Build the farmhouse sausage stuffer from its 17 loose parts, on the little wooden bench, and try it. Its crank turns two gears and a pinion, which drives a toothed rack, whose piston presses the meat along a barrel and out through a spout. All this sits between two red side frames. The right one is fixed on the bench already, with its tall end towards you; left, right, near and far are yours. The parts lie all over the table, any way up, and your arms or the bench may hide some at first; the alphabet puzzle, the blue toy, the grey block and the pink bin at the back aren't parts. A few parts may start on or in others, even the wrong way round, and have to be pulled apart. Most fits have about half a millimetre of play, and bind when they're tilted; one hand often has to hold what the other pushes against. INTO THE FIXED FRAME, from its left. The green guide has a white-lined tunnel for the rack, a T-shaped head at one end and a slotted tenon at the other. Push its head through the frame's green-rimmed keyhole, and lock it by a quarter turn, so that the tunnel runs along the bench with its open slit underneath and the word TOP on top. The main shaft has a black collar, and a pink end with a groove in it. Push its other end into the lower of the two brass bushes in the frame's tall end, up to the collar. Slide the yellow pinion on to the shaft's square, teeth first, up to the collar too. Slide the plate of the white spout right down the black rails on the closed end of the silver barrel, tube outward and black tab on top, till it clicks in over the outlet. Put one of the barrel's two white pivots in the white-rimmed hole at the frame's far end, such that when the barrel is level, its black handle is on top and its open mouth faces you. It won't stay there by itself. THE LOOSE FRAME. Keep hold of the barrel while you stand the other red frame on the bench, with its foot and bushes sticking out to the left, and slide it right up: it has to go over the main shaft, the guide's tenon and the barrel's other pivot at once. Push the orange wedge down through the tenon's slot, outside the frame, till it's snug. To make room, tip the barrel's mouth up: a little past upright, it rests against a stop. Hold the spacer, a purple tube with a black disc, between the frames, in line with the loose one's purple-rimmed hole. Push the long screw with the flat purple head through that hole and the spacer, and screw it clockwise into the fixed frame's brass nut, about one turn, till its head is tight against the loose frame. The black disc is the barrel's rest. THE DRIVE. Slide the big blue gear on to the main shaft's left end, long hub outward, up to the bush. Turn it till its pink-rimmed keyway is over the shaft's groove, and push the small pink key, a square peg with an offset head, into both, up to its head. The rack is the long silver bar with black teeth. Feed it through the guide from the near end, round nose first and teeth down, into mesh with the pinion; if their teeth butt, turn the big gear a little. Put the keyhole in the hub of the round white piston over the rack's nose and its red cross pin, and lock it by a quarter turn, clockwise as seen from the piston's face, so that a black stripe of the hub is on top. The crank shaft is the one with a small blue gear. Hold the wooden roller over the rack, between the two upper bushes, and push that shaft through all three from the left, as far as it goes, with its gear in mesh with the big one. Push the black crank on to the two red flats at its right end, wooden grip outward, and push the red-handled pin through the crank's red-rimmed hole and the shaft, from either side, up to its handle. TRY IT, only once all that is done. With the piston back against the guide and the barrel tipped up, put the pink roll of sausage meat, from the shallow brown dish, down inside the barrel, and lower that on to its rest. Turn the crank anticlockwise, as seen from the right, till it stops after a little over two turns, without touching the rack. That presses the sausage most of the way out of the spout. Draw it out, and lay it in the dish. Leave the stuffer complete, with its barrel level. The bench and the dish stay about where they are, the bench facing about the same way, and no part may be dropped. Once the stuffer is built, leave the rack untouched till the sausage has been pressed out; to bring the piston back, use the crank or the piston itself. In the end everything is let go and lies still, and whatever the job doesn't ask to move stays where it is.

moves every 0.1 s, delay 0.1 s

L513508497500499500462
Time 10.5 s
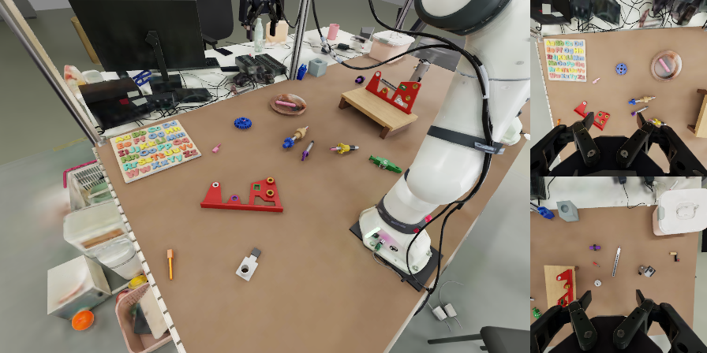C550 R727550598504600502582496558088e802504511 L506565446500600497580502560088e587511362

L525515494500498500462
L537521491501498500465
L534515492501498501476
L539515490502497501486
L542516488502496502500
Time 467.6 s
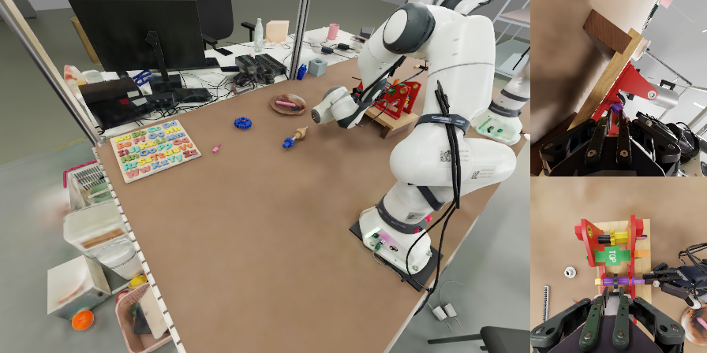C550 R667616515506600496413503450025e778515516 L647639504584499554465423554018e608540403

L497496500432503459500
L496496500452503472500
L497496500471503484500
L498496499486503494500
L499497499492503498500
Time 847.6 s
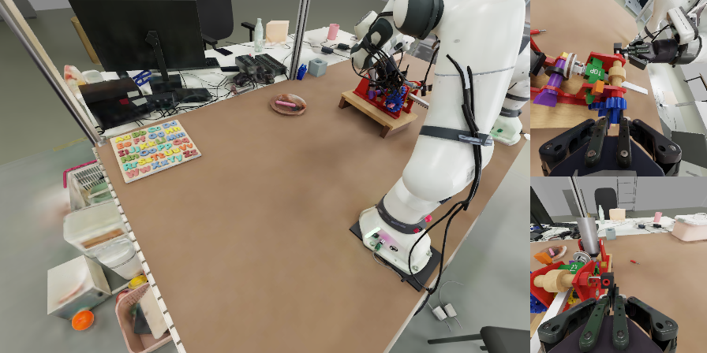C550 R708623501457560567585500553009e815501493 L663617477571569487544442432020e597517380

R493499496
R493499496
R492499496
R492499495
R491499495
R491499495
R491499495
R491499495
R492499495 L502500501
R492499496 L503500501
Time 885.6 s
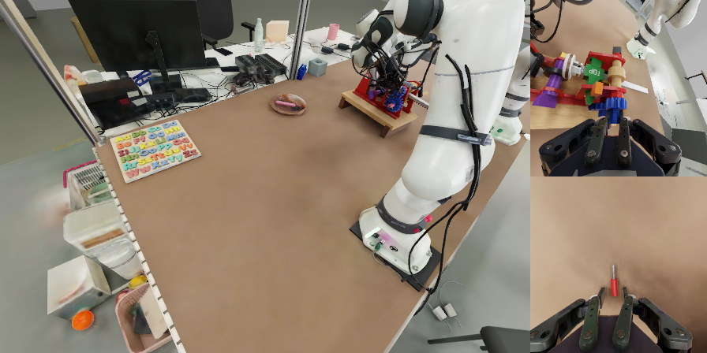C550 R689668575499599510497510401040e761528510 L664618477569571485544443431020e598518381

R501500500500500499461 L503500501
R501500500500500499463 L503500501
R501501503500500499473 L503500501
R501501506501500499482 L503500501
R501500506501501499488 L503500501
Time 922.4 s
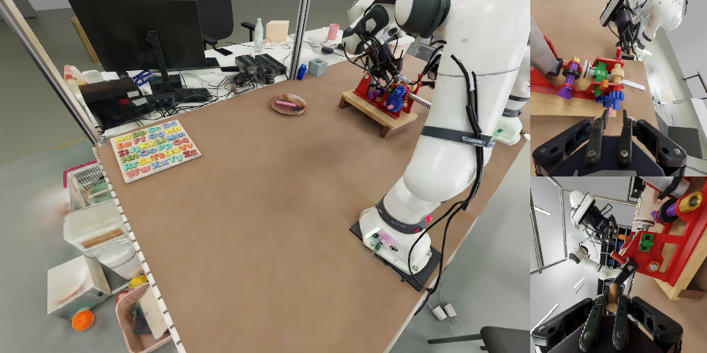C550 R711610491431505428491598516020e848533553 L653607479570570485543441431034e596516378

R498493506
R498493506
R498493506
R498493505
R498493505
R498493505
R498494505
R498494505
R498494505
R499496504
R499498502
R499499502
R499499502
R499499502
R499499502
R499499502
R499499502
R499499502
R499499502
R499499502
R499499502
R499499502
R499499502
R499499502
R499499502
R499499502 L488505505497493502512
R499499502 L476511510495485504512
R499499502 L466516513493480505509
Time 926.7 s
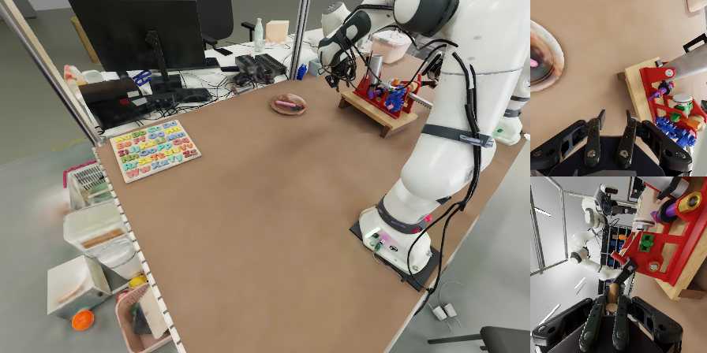C550 R711610492431505428492599515020e848533553 L606626496544588518586453520046e595517378

R499499502 L464527523491477504500
R499499502 L464527524491476504500
R499499502 L464528525491476504500
R499499501 L464529526491476504500
L463530526491476504500
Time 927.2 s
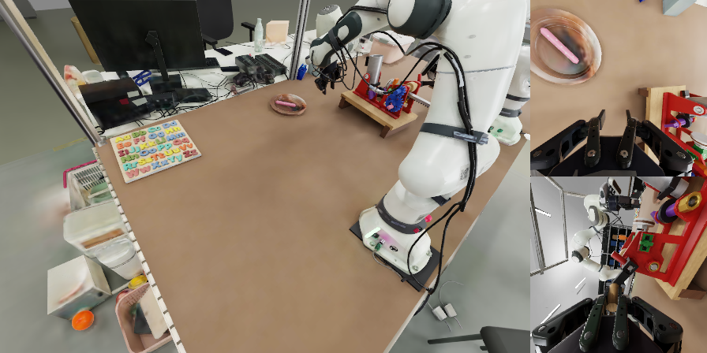C550 R711609492431505428491599514020e848533553 L591633501530593521578463551046e594520383

L463531526491476505500
L462532526491476505500
L462532526490476505500
L461533525490476505500
L461533523490477504500
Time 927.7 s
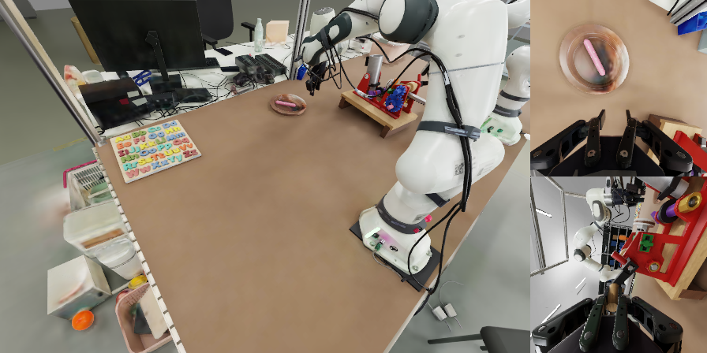C550 R711609492431504428491599514020e848534553 L576639508516597519560475576046e595527390

L474528517491484502500
L476528515491485502500
L477527513491486502500
L477526512491486502500
L483523510493490501500
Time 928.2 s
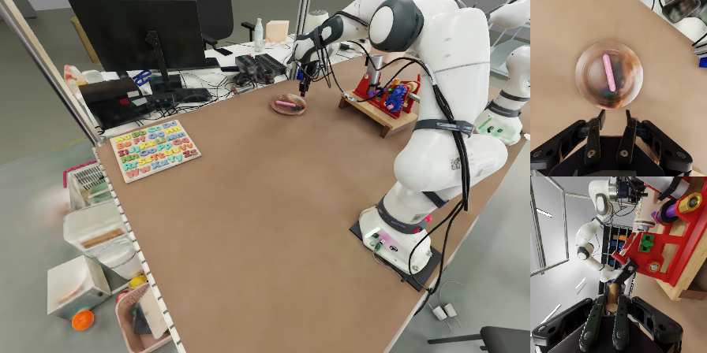C550 R711609492430504428491599514020e848534553 L565644513507599515541484590046e595535397

L485523508493492500500
L487522506493492500500
L487522505493493500500
L488522505494494501500
L490522504494494500500
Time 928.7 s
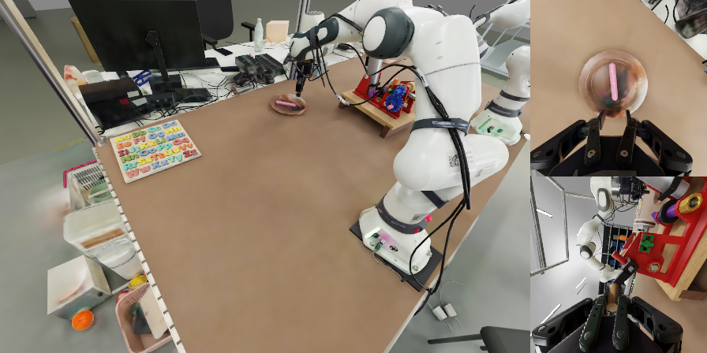C550 R711609492430504428491599514020e848534553 L560646516503599512531488594046e594541401

L490521503494494500500
L490521502494495500500
L490521502494495500500
L493520501495497500500
L496519500495498499500
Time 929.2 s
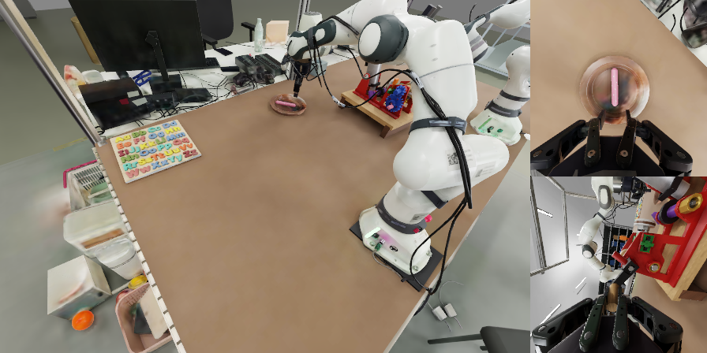C550 R711609492430504428490598514020e848534553 L557648518500600510525490596046e594545403

L498518498496499499500
L499517497496499499500
L499516497496500499500
L499516497496500499500
L499516497496500499500
L499517496496500499500
L498517496496500499500
L498517496496500498500
L498517496496500498500
L499517496496500498500
L499517496496500498500
L500532494492501498500
L500544493489501498500
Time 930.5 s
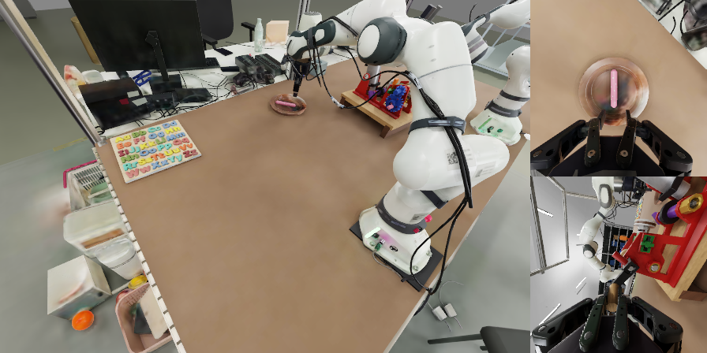C550 R711609492430504428490598515020e848534553 L556648518500600509524491597046e594548404

L499544494489501498500
L498546497491501499500
L498543498493501499500
L498540498494500499500
L498534497495500499500
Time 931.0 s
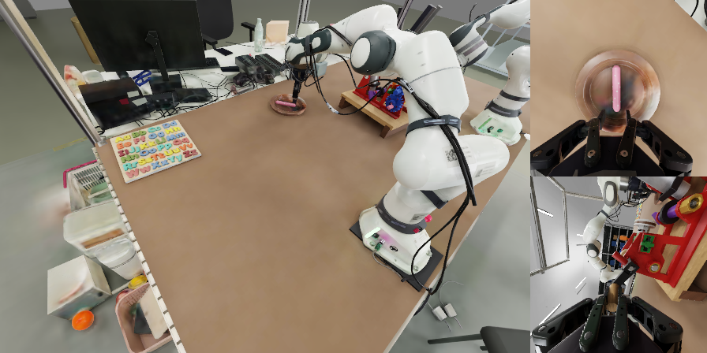C550 R711609492430504428490598515020e848534553 L557658517500600502525498597046e594555408

L498531496495500499500
L498528496496500498500
L498526495496500498500
L499526495496500498500
L499524495496500498500
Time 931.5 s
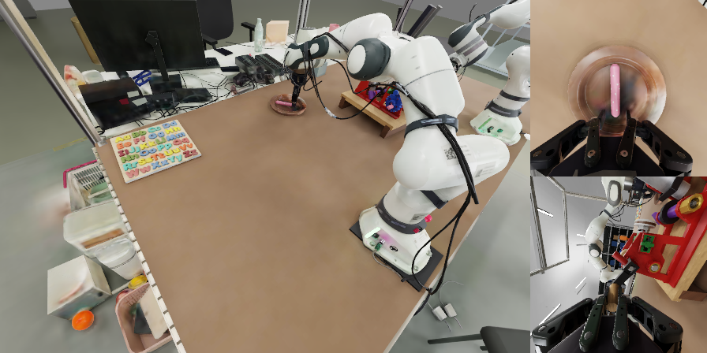C550 R711609492430504428490598515020e848534553 L557664518500600501526499597046e593560409

L499524495497500498500
L499525495497500498500
L498523495497499498500
L498521496497499498500
L498519496497499498500
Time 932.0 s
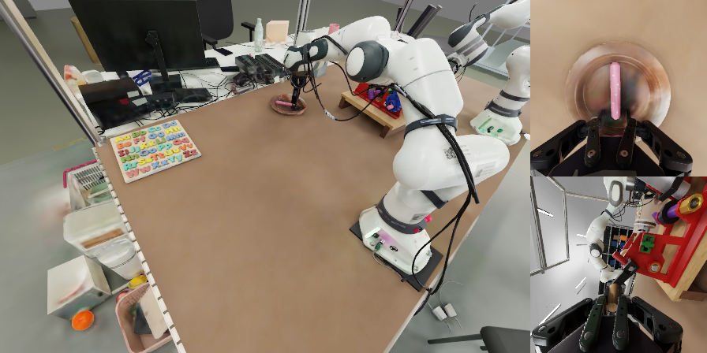C550 R711609492430504428490598515020e848534553 L557666517500600500526500597046e593562410

L498518496497500498500
L499518495497500498500
L499518495497500498500
L499518495497500498500
L499518495497500498500
L499518495497500498500
L499518495497500498500
L499518495497500498500
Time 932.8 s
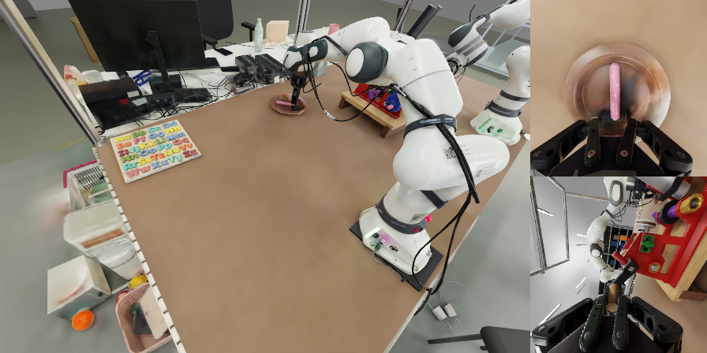C550 R711609492430504428490598515020e848534553 L557666518500600500526500597046e593562410

L499518495497500498500
L499518495
L499518495
L499518495
L499518495
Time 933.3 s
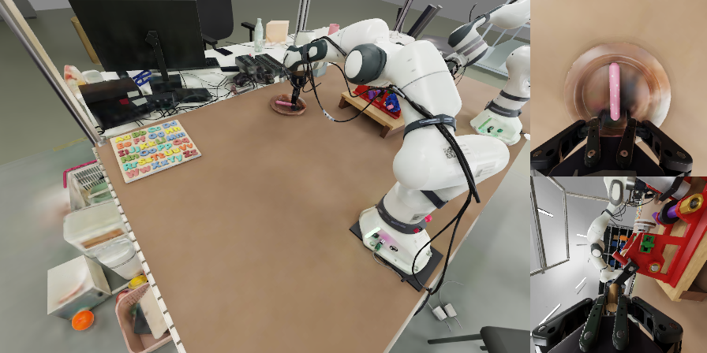C550 R711609492430504428490598515020e848534553 L557666518500600499526501597046e593564410

L499518495
L499518495499500499460
L499518495499500499460
L499518494498500499460
L499519493498499499468
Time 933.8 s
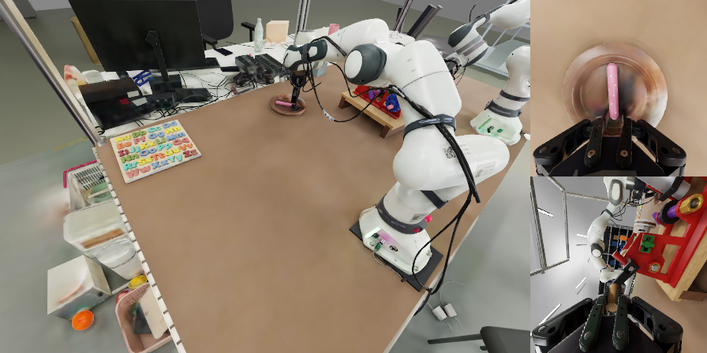C550 R711609492430503428490598515020e848535553 L557666518500600499526501597027e593564410

L499520492498499499478
L499520492498499498481
L499520492498500498481
L499520492498500498481
L499520492
L499520492
L499520492
L499520492
L499520492
L499520492
L499520492
L499520492
L499520492
L499520492
L499520492
L499520492
L499520492
L499520492
L499520492
L499520492
L499520492
L499516492
L499513492
L499504492
L499494492
L499485492
L499475493
L500476494
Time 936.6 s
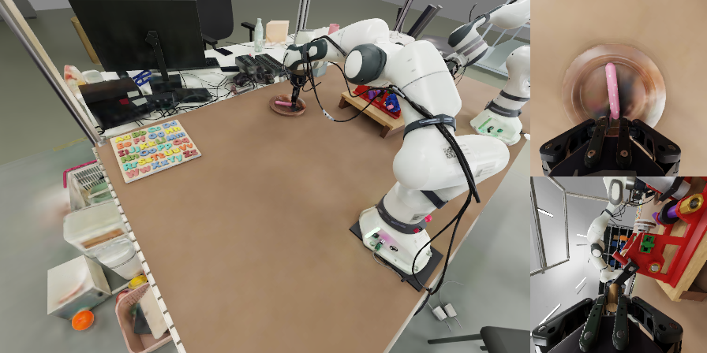C550 R711609492430503428490598515020e848535553 L556665518500600499526501597019e593563410

L500481494
L501489493
L501495493
L502498493
L502498493
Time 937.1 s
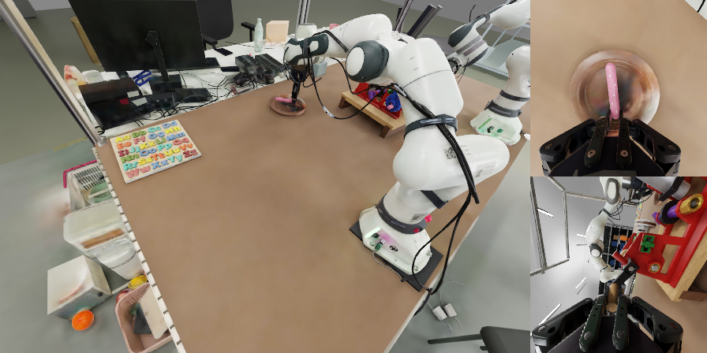C550 R711609492430503428490598515020e848535553 L556660518500600499525501597019e593561409

L501498493
L501498493
L501498493
L501498493
L501498493
L501497494
L501497496
L502497497
L503497498
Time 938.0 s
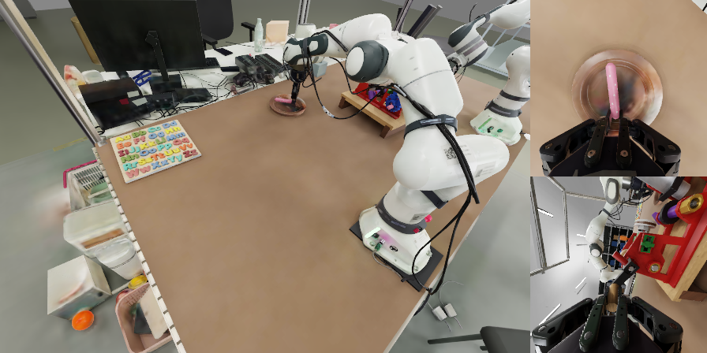C550 R711609492430503428490598515020e848535553 L555660517501600498525502597019e593561409

L503498498
L503498498
L503498498
L503498498
L503498498
L503498498
L503499498
L503500498
L503500499
hold
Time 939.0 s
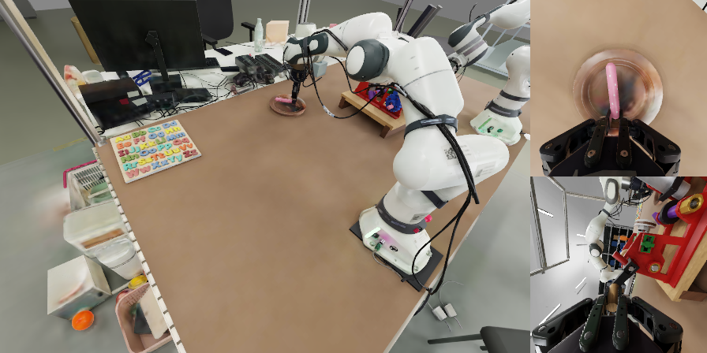C550 R711609492430503428490598515020e848535554 L556659516501600497525502597019e593560409

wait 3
L500491501
L500482501
L506462503501498497490
L513447506502496494490
L526443511504492488490
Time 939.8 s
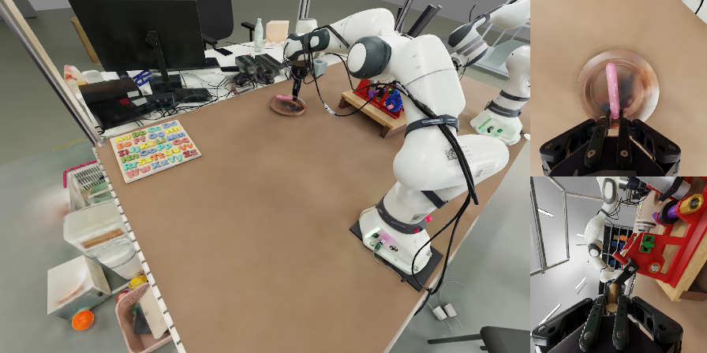C550 R711609492430503428490598515020e848535554 L557654517503600498526501597019e593558408

L536446515506488483490
L542454519506485479490
L544460520506484478490
L544463521505484477490
L543463521505484477490
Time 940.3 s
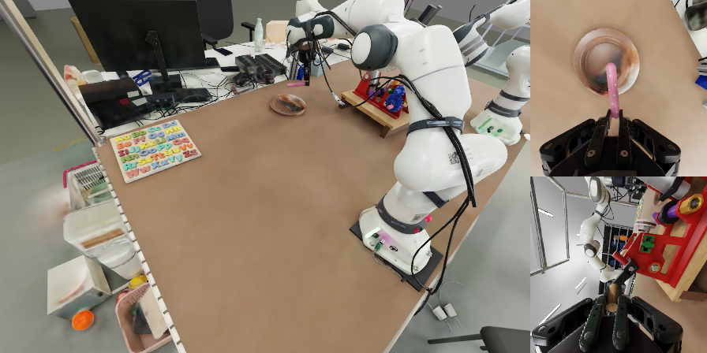C550 R711609492430503428490598515020e848535554 L572633521525596507513490599019e591550405

L543462521504484476490
L543461521503483476490
L542460520502484476490
L542461519501484476490
L542461518501484476490
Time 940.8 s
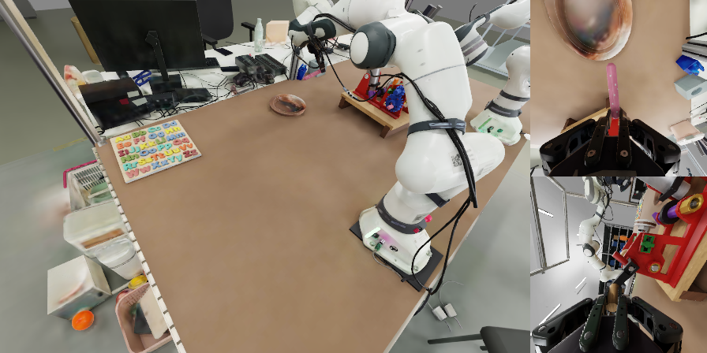C550 R711609492430503428490598515020e848535554 L589618529552584519492483598019e589546403

L542462517500485475490
L541462518500485475490
L539463520499484475490
L538463521499484476490
L537464522498484476490
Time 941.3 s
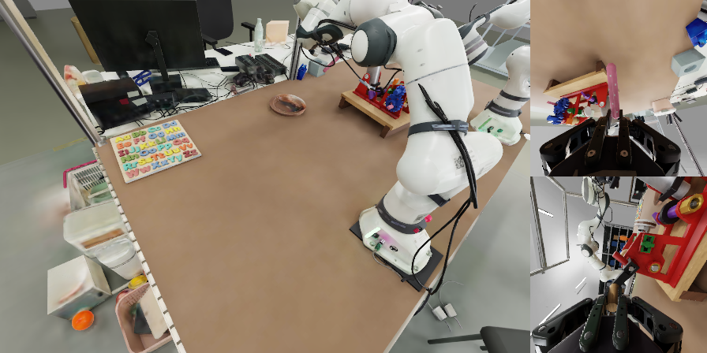C550 R711609492430503428490598515020e848535554 L608601534573562529473487596019e589543400

L536464522497484476490
L535464522497485475490
L534465522496485475490
L533465522496486475490
L532465522495486475490
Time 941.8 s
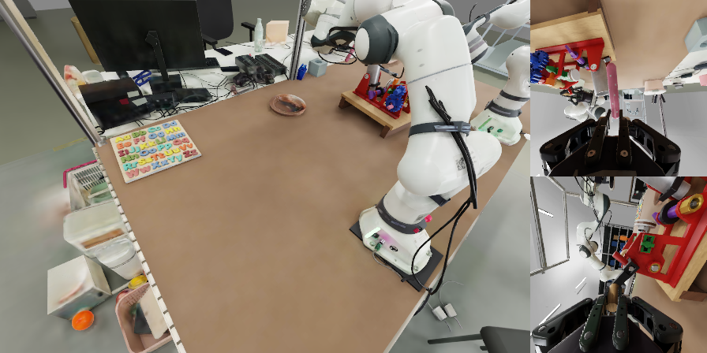C550 R711609492430503428490598515020e849535554 L627584541585536538459500591019e590540399

L532465523494486475490
L531466523494487475490
L530467523493488474490
L523483518493489478490
L515498514494491483490
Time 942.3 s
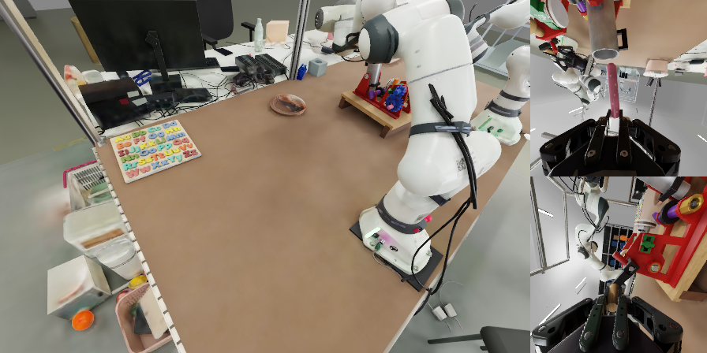C550 R711609492430503428490598515020e849535554 L644569547588509547453518586019e593538399

L504508511495492489490
L495515509496494494490
L489517509498494497490
L487518509499495498490
L487515510499495499490
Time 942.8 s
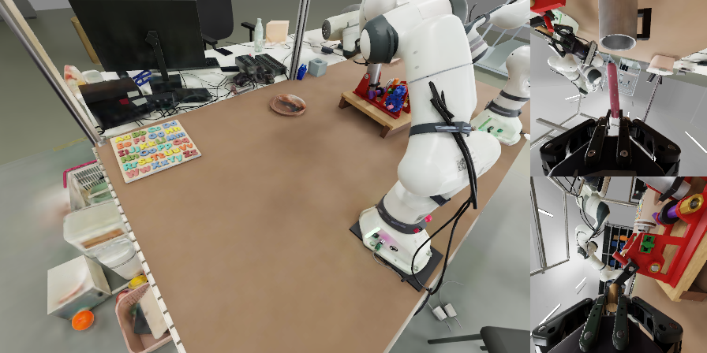C550 R711609492430503428490598515020e849535554 L651569547587501549453528584019e593538399

L488515510499495499490
L489515510500495499490
L489516510500495499490
L489517510500495499490
L488514511499495499490
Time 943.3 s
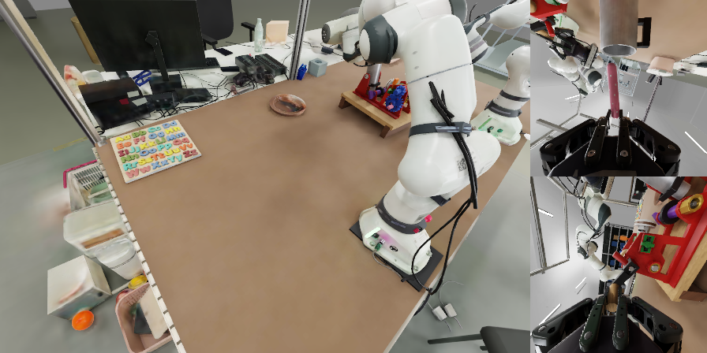C550 R711609492430503428490598515020e849535554 L651572546587501549453528584019e593538399

L487512512499495499490
L487510512500495499490
L487509513500495499490
L487509513500495499490
L487508513499495499490
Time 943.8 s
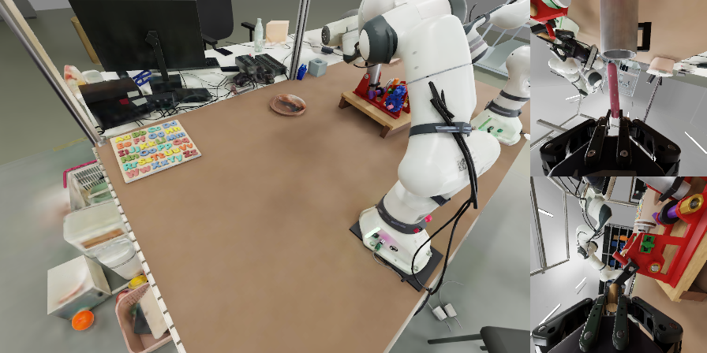C550 R711609492430503428490598515020e849535554 L651573545587501549453528584019e593538399

L487508513499495499490
L487508513499495499490
L487508513499495499490
L487508513499495499490
L490507511500496499490
L493505509
L496502507
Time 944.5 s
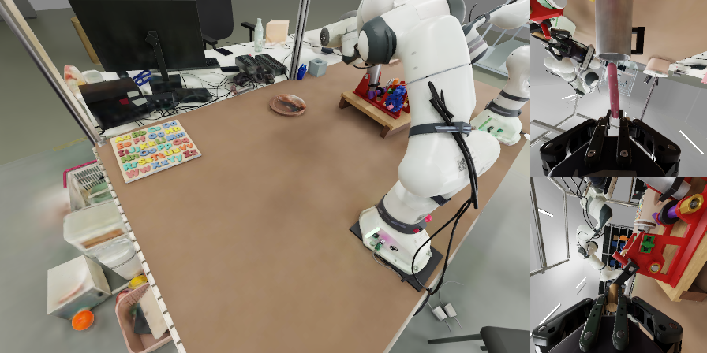C550 R711609492430503428490598515020e849535554 L649575547585501552450529582019e592538399

L498500506
L498498505
L498498505
L498498505
L498498505
L498498505
L499498505
L499499504
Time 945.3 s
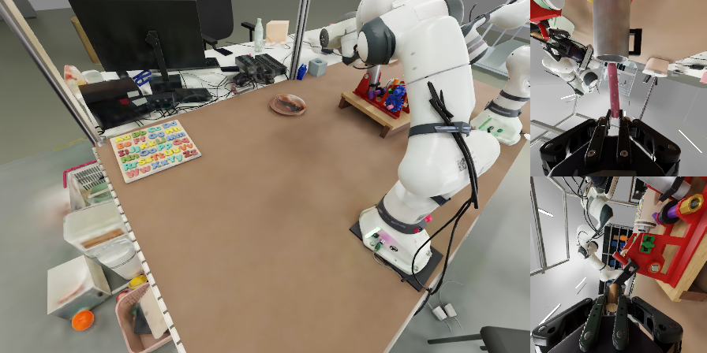C550 R711609492430503428490598515020e849535554 L648575547585501553449529581019e592539399

L500500504
L501500503
L501500502
L502500502
L502500502
L502500502
L502500502
L502500502
L501500502
L501501502
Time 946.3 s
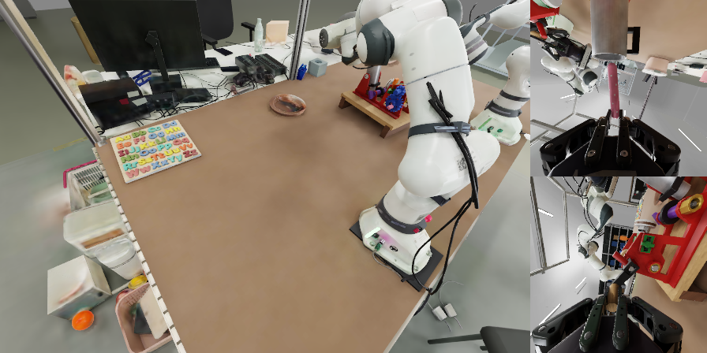C550 R711609492430503428490598515020e849535554 L648575548585500553449529581019e592540399

hold
hold
hold
hold
hold
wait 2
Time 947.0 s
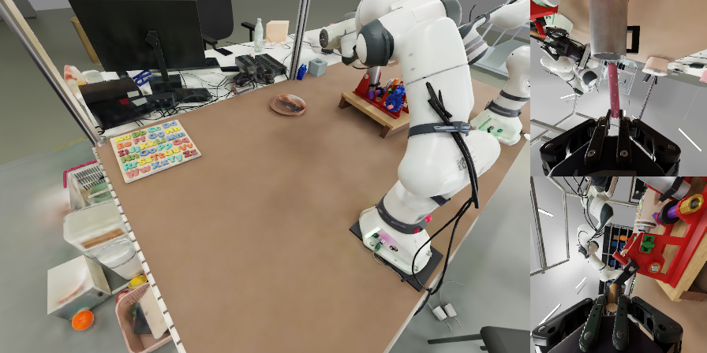C550 R711609492430503428490598515020e849535554 L648575548585500553449528581019e592540400

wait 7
L503504495
L506508490
L508517487
L509524485
L508530484
L507534484
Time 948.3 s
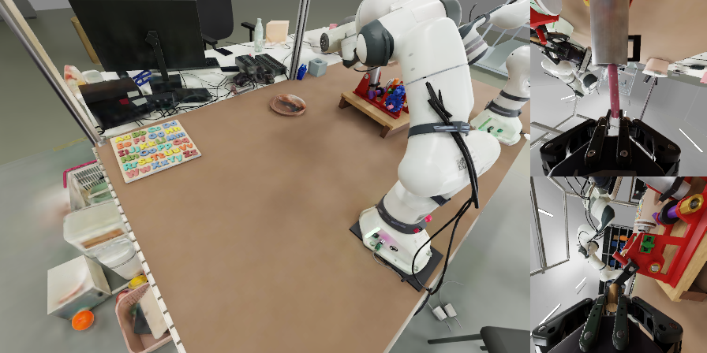C550 R711609492430503428490598515020e849535554 L650580547585500553449528582019e592540400

L505533484
L504530485
L502524487
L501518488
L501513489
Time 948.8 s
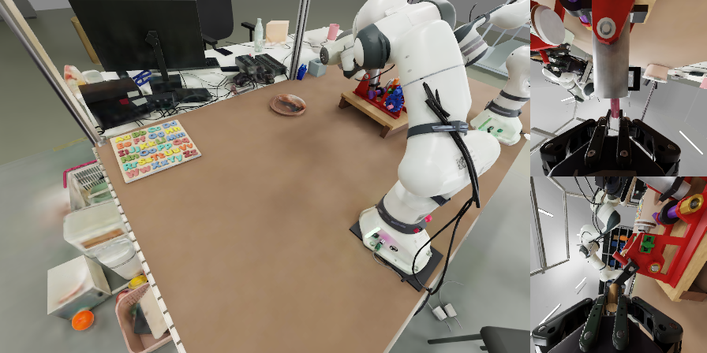C550 R711609492430503428490598515020e849535554 L652592544585501552449528582019e592542401

L501509489
L501505490
L501504490
L501504490
L501505490
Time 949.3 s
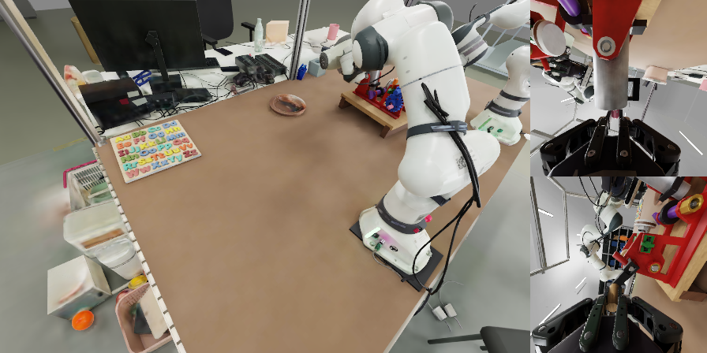C550 R711609492430503428490598515020e849535554 L653596543585501553449528582019e591544402

L501506490
L500504491
L500501492
L499499492
L499497492
